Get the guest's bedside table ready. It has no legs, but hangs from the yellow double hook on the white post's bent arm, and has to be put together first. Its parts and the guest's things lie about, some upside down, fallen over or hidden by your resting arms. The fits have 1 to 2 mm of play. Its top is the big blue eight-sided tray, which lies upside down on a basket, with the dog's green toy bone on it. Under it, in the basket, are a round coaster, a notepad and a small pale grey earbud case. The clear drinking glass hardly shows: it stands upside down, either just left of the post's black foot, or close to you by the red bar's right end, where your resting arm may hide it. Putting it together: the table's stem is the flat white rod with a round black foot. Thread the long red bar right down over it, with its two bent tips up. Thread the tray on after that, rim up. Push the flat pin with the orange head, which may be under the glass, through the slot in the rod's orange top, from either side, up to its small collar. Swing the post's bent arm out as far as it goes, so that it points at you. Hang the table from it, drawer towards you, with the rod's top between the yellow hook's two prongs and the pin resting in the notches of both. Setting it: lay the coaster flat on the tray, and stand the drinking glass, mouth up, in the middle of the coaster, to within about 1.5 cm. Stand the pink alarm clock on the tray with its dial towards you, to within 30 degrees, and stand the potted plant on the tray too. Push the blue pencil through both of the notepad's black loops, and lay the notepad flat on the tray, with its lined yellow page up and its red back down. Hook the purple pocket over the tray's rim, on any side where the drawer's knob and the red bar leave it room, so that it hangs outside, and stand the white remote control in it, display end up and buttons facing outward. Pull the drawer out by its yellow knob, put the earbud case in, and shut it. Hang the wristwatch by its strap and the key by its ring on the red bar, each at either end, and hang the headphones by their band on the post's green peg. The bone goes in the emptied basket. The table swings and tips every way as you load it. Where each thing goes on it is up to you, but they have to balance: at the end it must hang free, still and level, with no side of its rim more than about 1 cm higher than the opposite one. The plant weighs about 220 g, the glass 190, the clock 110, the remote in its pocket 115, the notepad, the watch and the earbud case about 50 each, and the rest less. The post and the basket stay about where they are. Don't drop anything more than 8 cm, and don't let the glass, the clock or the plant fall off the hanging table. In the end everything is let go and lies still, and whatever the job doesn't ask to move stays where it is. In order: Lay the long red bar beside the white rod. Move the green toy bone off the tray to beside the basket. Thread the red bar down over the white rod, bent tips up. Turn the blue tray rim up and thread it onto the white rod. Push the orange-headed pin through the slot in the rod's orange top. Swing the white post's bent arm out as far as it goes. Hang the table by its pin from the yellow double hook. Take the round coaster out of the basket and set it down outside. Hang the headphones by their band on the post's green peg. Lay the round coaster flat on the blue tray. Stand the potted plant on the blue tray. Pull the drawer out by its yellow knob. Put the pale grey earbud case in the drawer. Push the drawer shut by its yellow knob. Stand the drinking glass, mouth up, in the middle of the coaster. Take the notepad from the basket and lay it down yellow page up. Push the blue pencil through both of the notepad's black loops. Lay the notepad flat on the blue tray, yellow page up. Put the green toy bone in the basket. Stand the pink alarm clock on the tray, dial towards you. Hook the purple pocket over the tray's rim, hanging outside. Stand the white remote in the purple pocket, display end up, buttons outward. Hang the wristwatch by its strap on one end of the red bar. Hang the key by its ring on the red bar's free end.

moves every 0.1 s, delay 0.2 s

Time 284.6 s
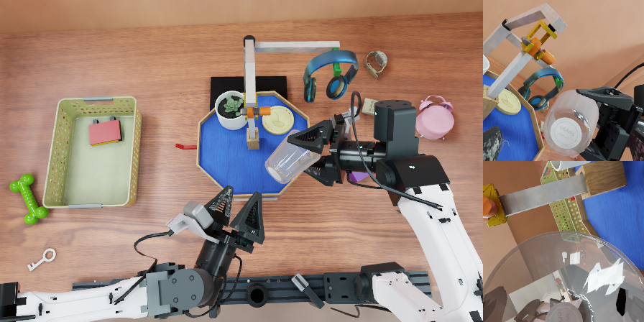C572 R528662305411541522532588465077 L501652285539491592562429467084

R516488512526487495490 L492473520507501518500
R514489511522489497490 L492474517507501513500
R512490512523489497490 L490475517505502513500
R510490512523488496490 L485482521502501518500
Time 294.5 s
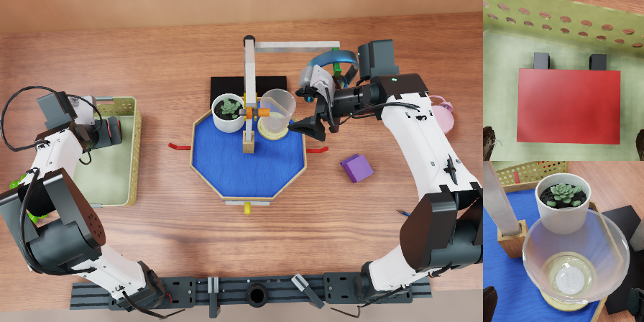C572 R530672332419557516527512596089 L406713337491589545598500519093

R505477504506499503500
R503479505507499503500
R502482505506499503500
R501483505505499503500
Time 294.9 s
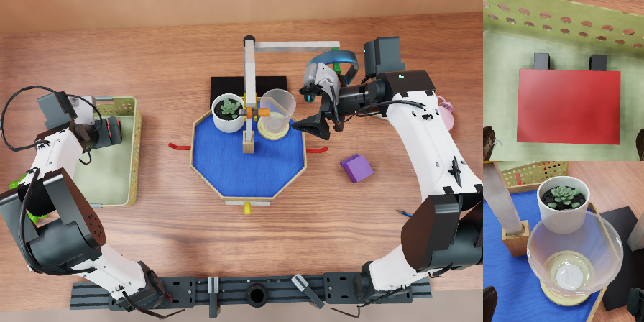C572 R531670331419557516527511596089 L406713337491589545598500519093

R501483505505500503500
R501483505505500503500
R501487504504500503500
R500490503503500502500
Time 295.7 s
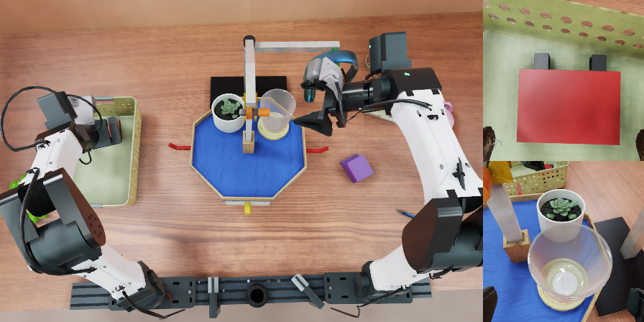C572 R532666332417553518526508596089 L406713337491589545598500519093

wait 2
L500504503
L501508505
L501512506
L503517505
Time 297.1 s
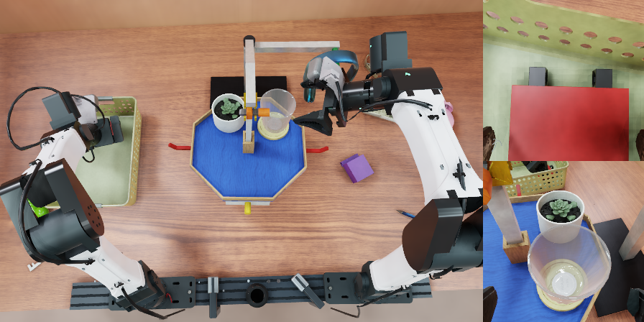C572 R532666333417553518526508596089 L405717341491588547598500519093

L501514505
L501512503
L501509501
L501507501
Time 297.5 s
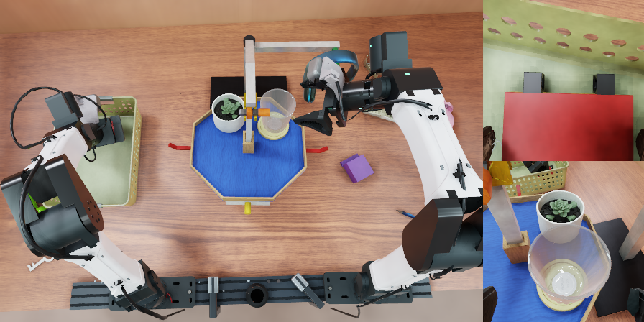C572 R532666333417553518526508596089 L405719342491588547598500519093

L501507501
L501507501
L501504500
L501502500
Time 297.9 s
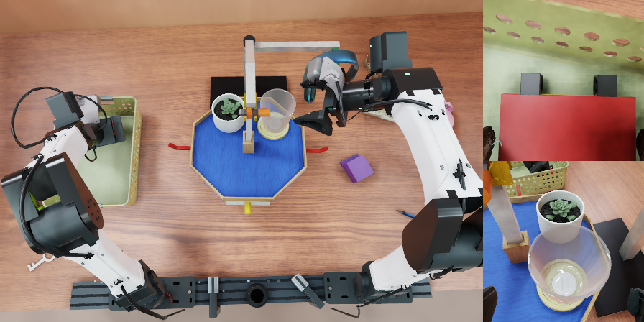C572 R532666333417553518526508596089 L406720342491588546598500519093

hold
hold
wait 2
R498490489499501507500 L500500500500500500460
R495480478497502514500 L500500500500500500460
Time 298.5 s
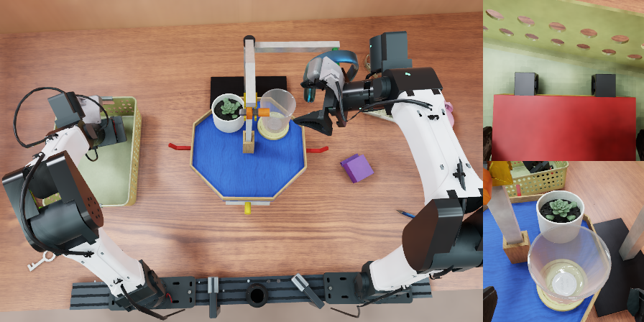C572 R532666333417553518526508596089 L406721342492588546598500519093

R495483475495502514500 L500500500500500500460
R492483469490501517500 L500500500500500500460
R492485466487501520500 L500500500500500500460
R493489468486501519500
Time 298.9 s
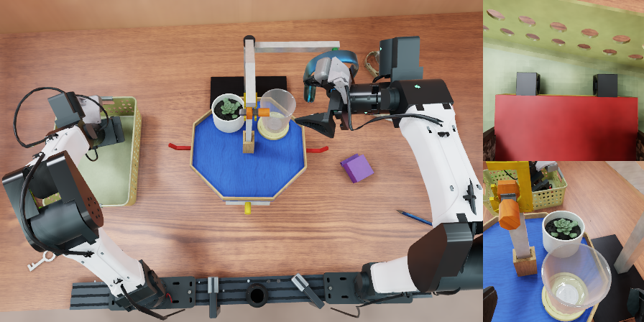C572 R531657329413543523528503596089 L406721342491589546598500519083

R492485465485501521493 L500494500
R491483464484501522493 L500488500
R493489466481500520500 L500486500
R493487462478500522500 L500475500
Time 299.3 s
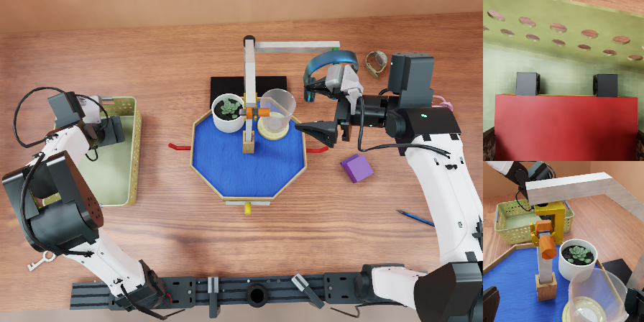C572 R529648321407525526529505596083 L406721342492589545598500519083

R492487460477500525500 L501464500
R492491458471499524500 L506452496502500498490
R492499462464498523500 L511444493504499495490
R492505472464498521500 L514442490505499493490
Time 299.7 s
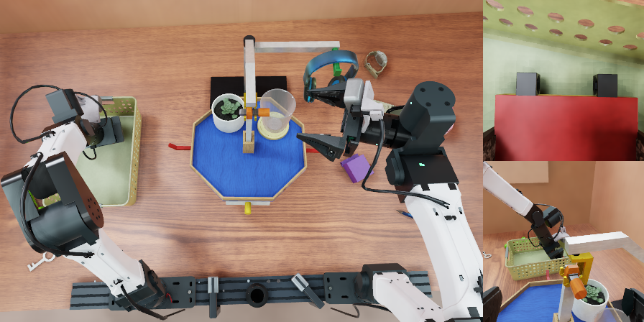C572 R528635309404501528528503596083 L407717340494591540598498519083

R493513485466498515500 L511456495505499494490
R495512490470500514500 L514460493504499492490
R495508490476502515500 L519461488502499490490
R494504485480502517500 L523455484503499488490
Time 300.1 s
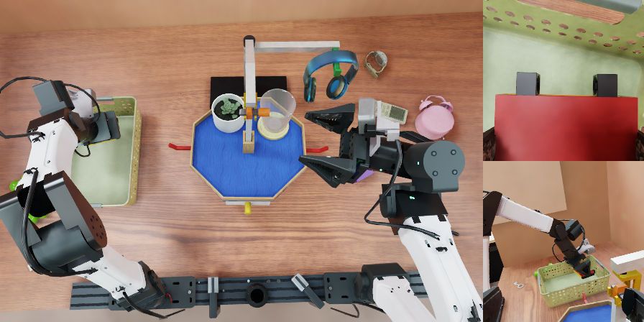C572 R526632299404490524521523595083 L411705336499592540598493520083

R496506493481503514500 L517458493506499491490
R497511495481503515500 L520458493506499490490
R497513494483504516500 L525461489503498488490
R496514489483504518500 L530458485502498486490
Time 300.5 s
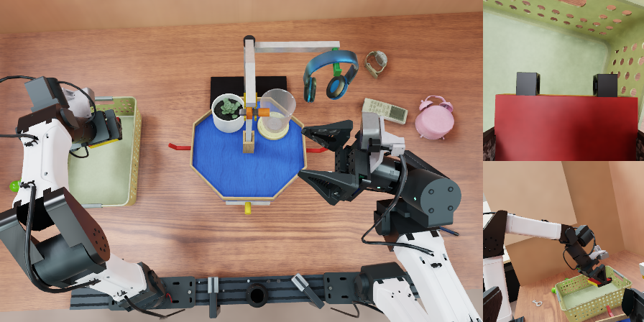C572 R525629292405479525518532593083 L416697332508592538596483522083

R498512496485505514500 L524463493504499489490
R496520499487505515500 L526463493504499488490
R492530499488506516500 L531464489502499486490
R489541499485506516500 L536460486502499485490
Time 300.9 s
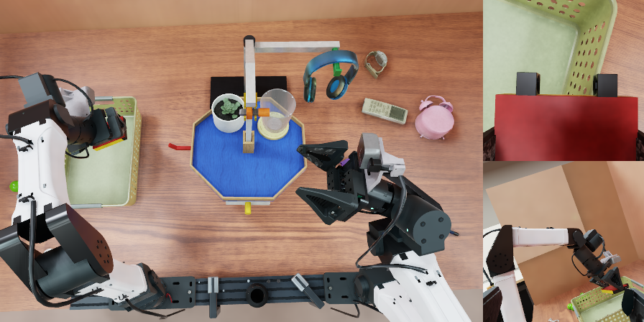C572 R523628284410466526512537592083 L423689327517592535593473525083

R494534506485507512500 L528464492505499488490
R489519517488508507500 L529464492504498488490
R481508523490507504500 L533466488502498485490
R474502523493506502500 L539463486501498483490
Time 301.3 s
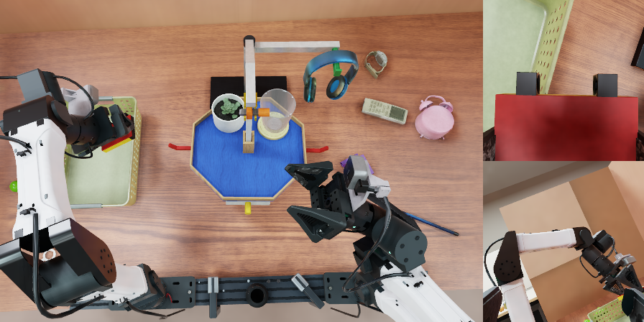C572 R519635280415456528506545589083 L432681324528590534588462528083

R481496519497506502500 L530467490503499487490
R491497514498506502500 L531466490503498486490
R498502509498506501500 L534466487501498485490
R498503507498504500500 L539462484501498482490
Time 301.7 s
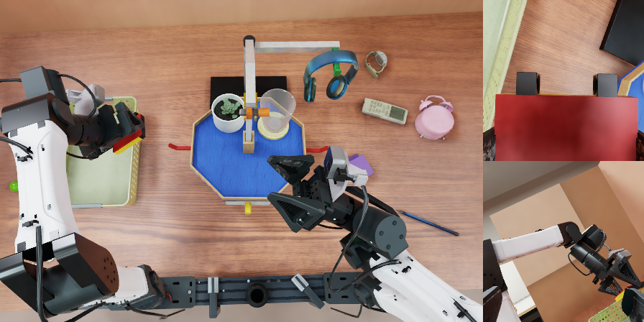C572 R512635285416457532507550586083 L441674321538587532582452530083

R498503506498503500500 L531467489503498486490
R498504505 L531467488502498485490
R498504504 L535466485500498484490
R498504503 L540463483500498482490
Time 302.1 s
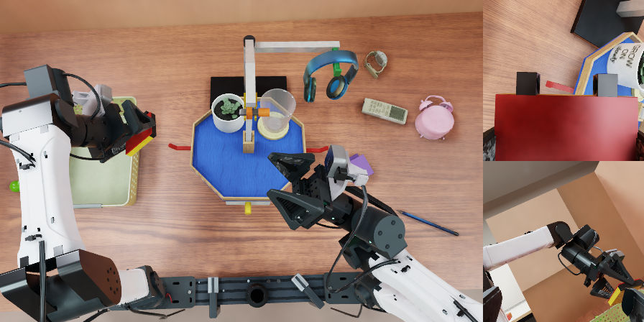C572 R512635286417456534509550586083 L450667317549582531575443534083

R498504502 L531467487502498485490
R499503501 L531467485501498484490
R499502501 L534467483499498483490
L540463481498498481490
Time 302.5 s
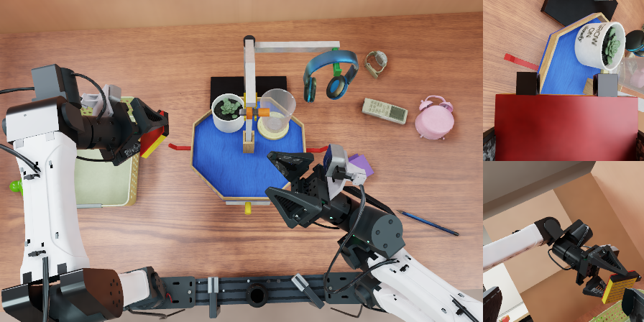C572 R512636287417457536510551585083 L459660314558575531566434536083

L531468484499498485490
L531467483499498484490
L533467482498498483490
L539464480498498480490
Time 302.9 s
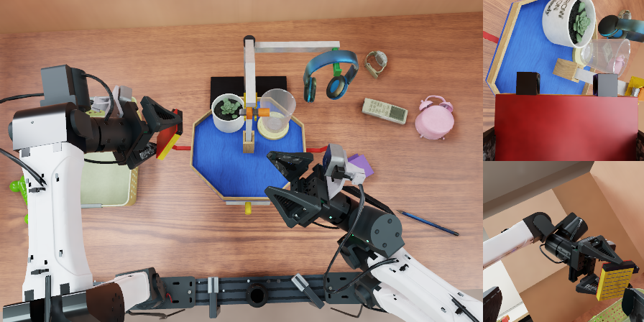C572 R512636287417457536510551585083 L468654311566569530557428539083

L530470482498498484490
L529473479495498483490
L531476479494498482490
L537474477493499480490
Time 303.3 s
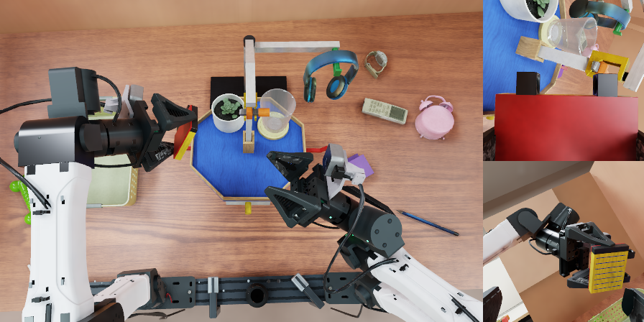C572 R512636287417457536510551585083 L478644308575558532546420539083

L527482477491499483490
L525484476489499483490
L524486479490499484490
L525486477490499484490
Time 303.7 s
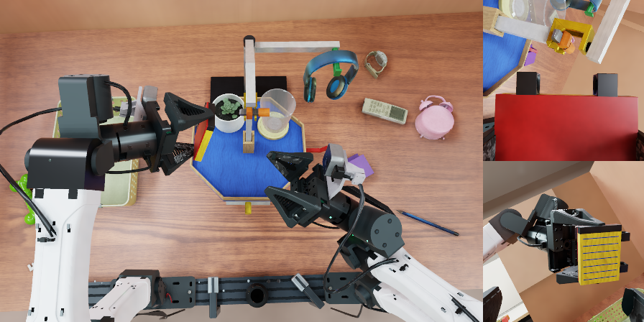C572 R512636287417457536510551585083 L487636305582547533533414540083

L521488477490499486490
L516493480489499489490
L511499481490500490490
L508504483491500491490
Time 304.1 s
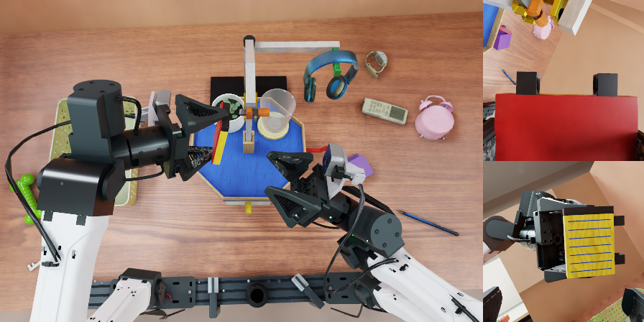C572 R512636287417457536510551585083 L495630300587536533521412542083

L506505482492500491490
L505504482493501492490
L505504482494501492490
L505505482494501493490
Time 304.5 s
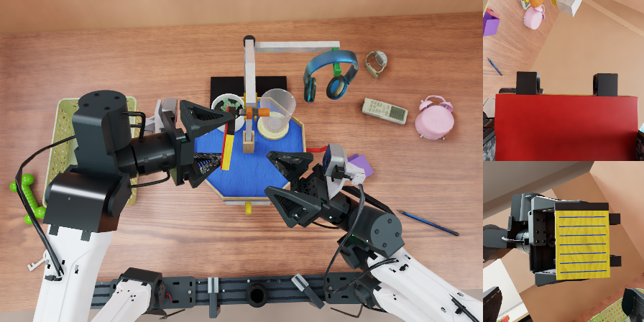C572 R512636287417457536510551585083 L497630298589531533513412546083

L505506482494501493490
L503506486495501495490
L502506489495502497490
L501507492496502498490
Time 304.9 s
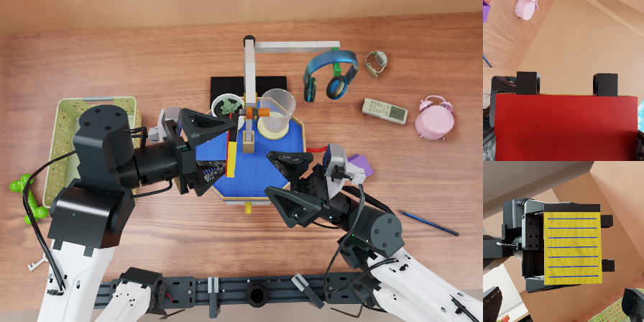C572 R512636287417457536510551585083 L499629295591525533507412548083

L501507493497502499490
L501507493498502499490
L500507493
L500504494
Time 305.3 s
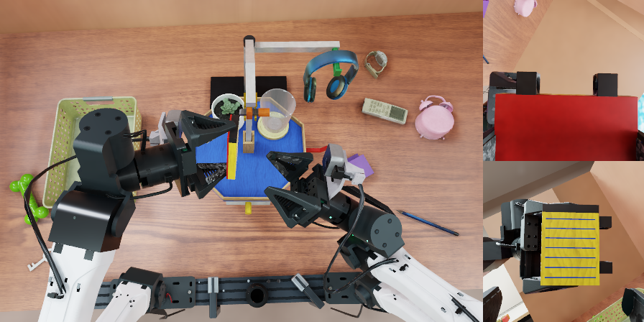C572 R512636287417457536510551585083 L499630295591525533506414550083

L500501495
L500500497
hold
hold
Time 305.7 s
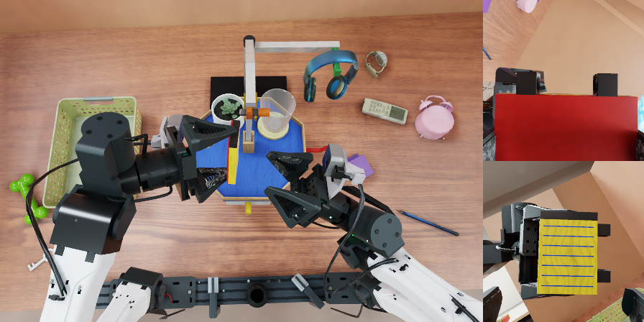C572 R512636287417457536510551585083 L499631293592525531506414550083

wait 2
R489494505500499501500
R481489510
R482489509501499501500
R486489509501501502500
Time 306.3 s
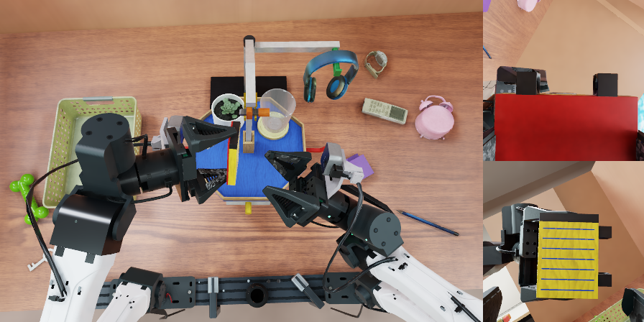C572 R508635288416458534508552585083 L499631293592525531506414551083

R488487508502501503500
R488487509502502503500
R491490508501502502500
R493491506501503502500
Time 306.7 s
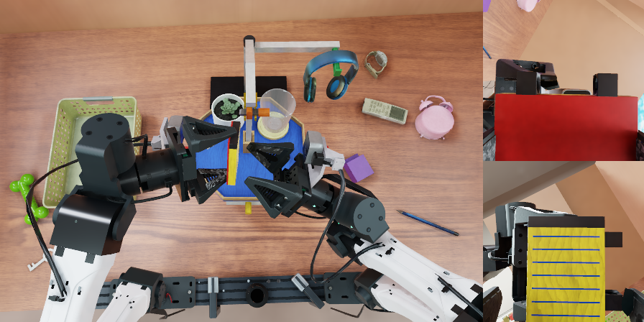C572 R502633291415458532506553585083 L499631293592525531506414551083

R494492505502503502500
R494494506501503501500
R494495506501503501500
R495494506501503501500
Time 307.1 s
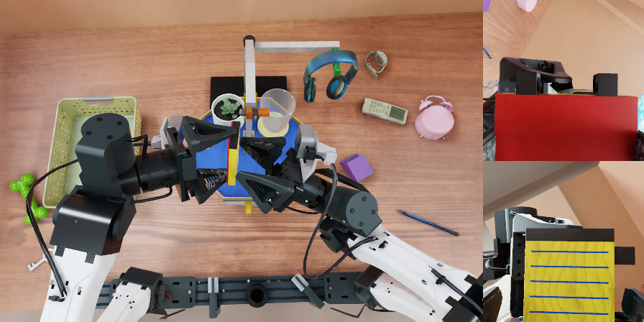C572 R499630292415457531505552585083 L499631293592525531506414551083

R495496506501503501500
R498497505500503501500
R499499503500503500500
R501499502500503500500
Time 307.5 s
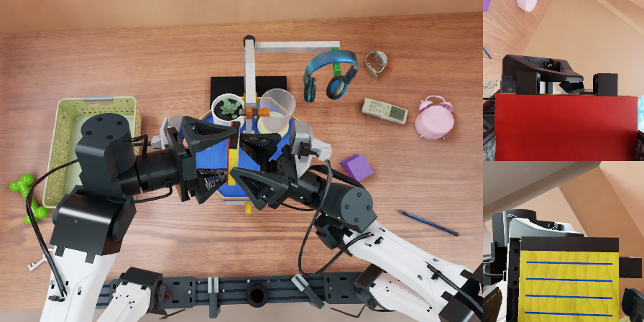C572 R498629293416456531505552585083 L499631293592525531506414551083

R501498502501503501500
R501498501501503501500
R501498501
R501498501
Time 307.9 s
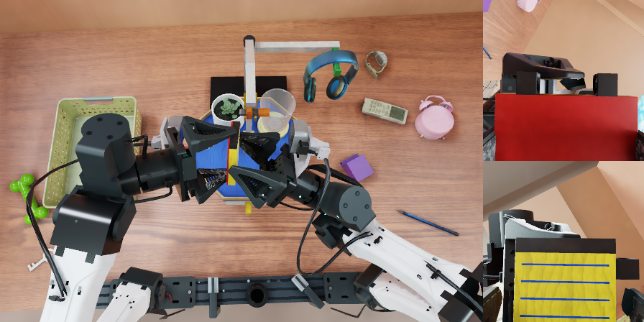C572 R497629293416457532506552585083 L499631293592525531506414551083

R502498501
R502499500
hold
hold
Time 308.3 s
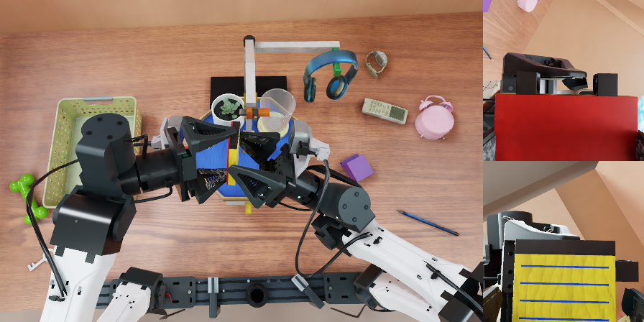C572 R498629293416456533507552585083 L499631293592525531506414551083

hold
hold
hold
hold
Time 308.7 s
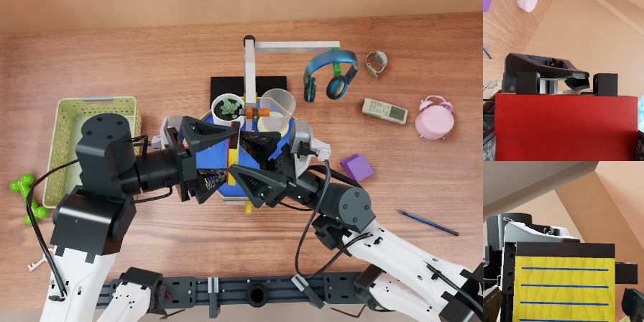C572 R498629293417456534507552585083 L499631293592525531506414551083

hold
R499501500500499500460
R499501500500499500460
R499501500500499500460
R499501499500499500460
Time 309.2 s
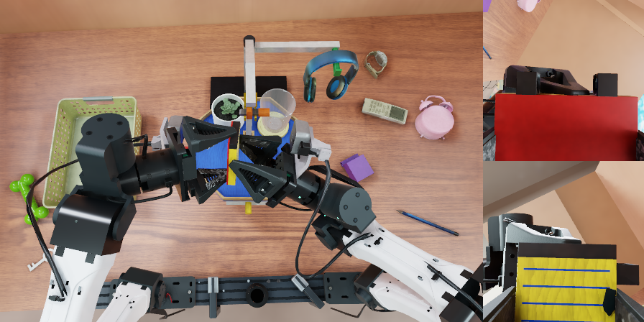C572 R498629293417456534507552585059 L499631293592525531506414551083

R499501499500499500460
R499501499500499500460
hold
hold
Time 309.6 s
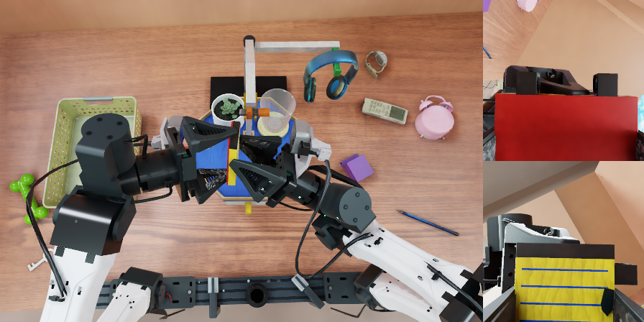C572 R498629293417456534507552585059 L499631293592525531506414551083

hold
hold
L500500501500500500514
L500500500500500500511
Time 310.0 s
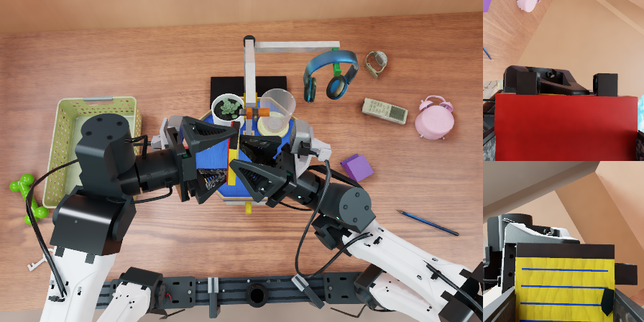C572 R498628293417456534507551586059 L499631293592525531506414550083

L500500500500500500509
hold
R500502501
hold
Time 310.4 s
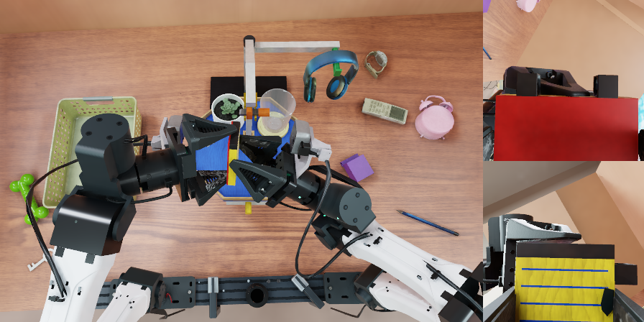C572 R498628293417455533507551586059 L499631293592525531506414550092

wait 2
L487497496
L473494492
R507512496501498493490 L464486487
R515522492503497487490 L464479483507504499500
R514520490504497488490 L478477486512507499500
R516521485508495486490 L492481495516508499500
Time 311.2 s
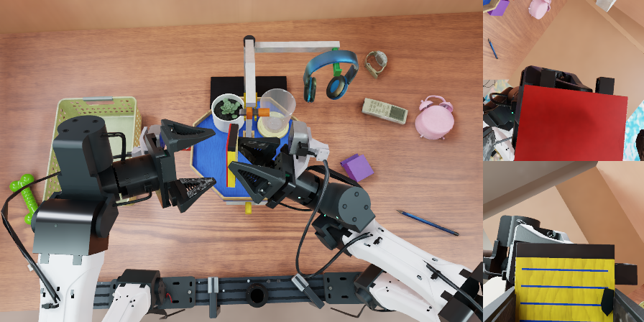C572 R499633293414462533508553584059 L487632289589530533504421561092

R517529483508494482490 L500487499514507499500
R515524485508495485490 L501491497508504499500
R515523481510493484490 L501492498505503498500
R517529481510492481490 L500493498503502498500
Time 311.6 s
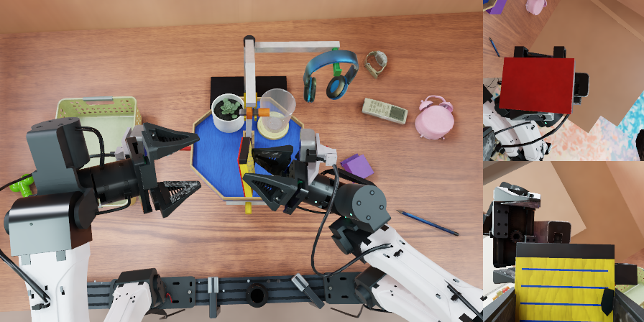C572 R504640289407474527512549586059 L485629288591527531507415552092

R515524484509493485490 L500493499503502499500
R516523481512492485490 L500494499
R518530480510491482490 L500497500
R515523483511493486490
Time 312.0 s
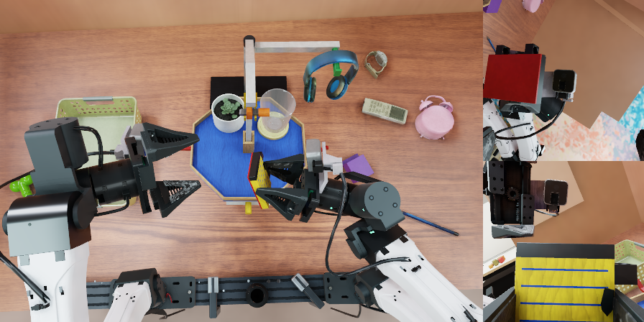C572 R509649286403491521515545588059 L485627288592525531507413549092

R515519481515491486490
R518525481514490483490
R515513486516491488490
R514501486524489490490
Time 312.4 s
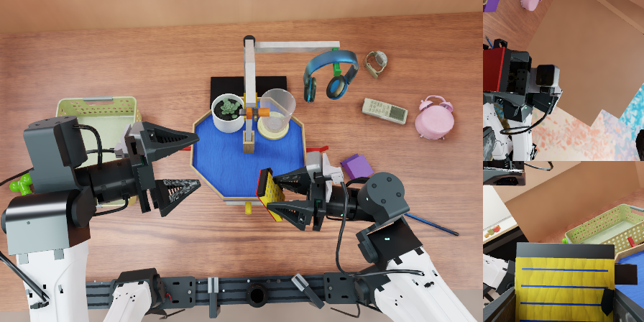C572 R516664281402513515520548585059 L485627288592525530507413549092

R516506485523488487490
R514504489522490490490
R514503492528488490490
R516510491524488487490
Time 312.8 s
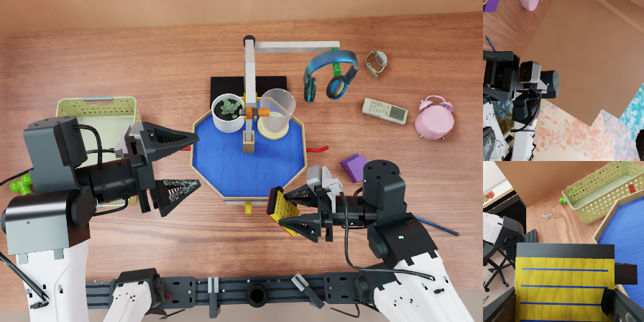C572 R520671276404527508520544588059 L485627288592525530507413549093

R513508495522489490490
R514511499525489489490
R518518498522489485490
R515515499519491488490
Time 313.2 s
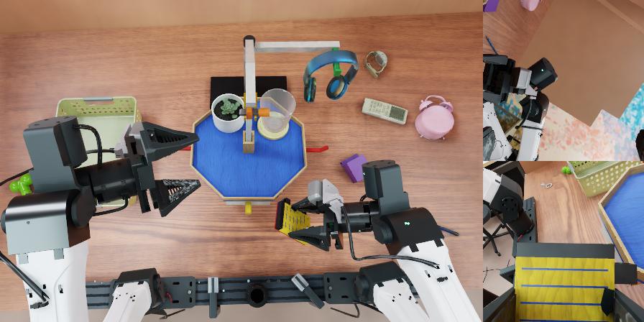C572 R526677271409540501515532593059 L485627288592525530507413549093

R517518501519491486490
R520523499517491483490
R517518500513492486490
R518524501512492484490
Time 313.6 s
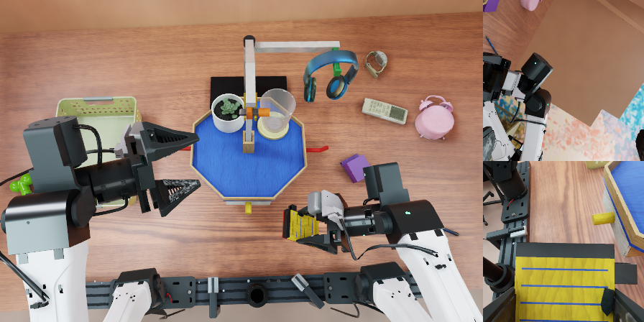C572 R531685269416554499511519597059 L485627288592525530507413549093

R521530501510492482490
R518525500507493485490
R519531501505494484490
R520536505505493483490
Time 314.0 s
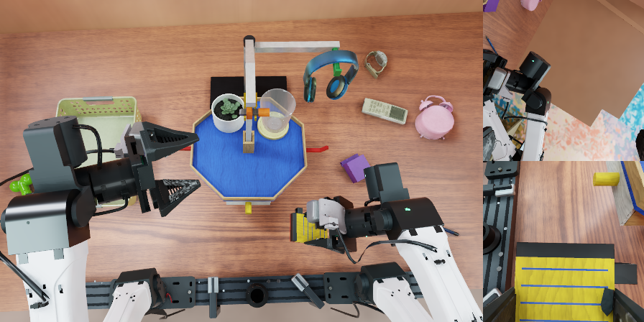C572 R536693270426568499506508599059 L485627288592525530507413549093

R518533505504494484490
R516532512503495486490
R514532520503495487490
R512532523502495488490
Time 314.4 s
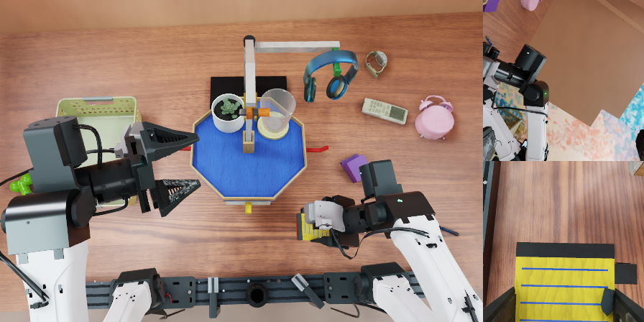C572 R541702273438578499503503600059 L485627288592525530507413549093

R510523513501496491490
R507518511502496493490
R505517511503496495490
R504519510501496496490
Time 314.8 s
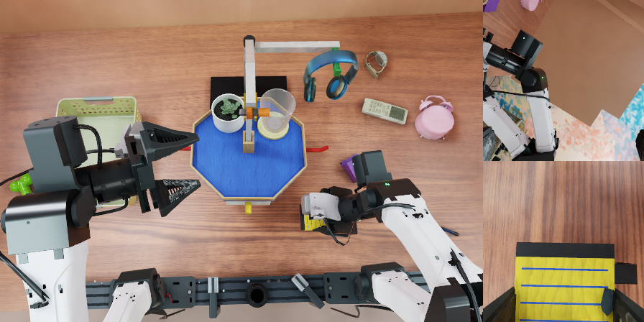C572 R544711280446584499501502600059 L485627288592525530507413549093

R503516506501497496490
R502512503501497497490
R501510499500497498490
R501511496
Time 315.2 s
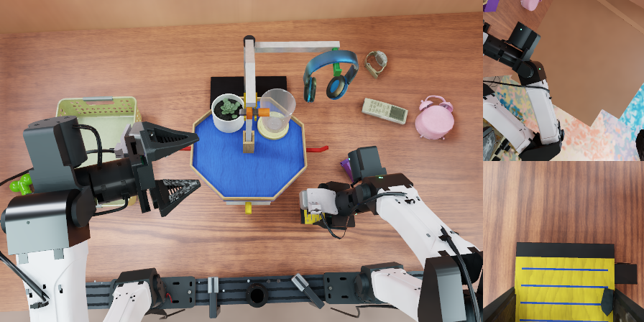C572 R545717284450587500499499600059 L485627288592525530507413549093

R500512494
R500512494
R500512493
R500511493
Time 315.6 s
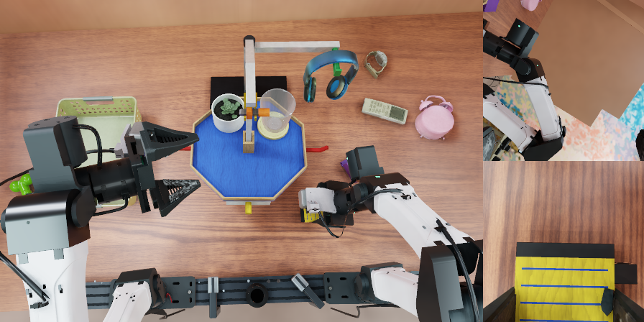C572 R546720285451587500499500600059 L485627288592525530507413549093

R500508493
R500504494
R500503494
R499502495
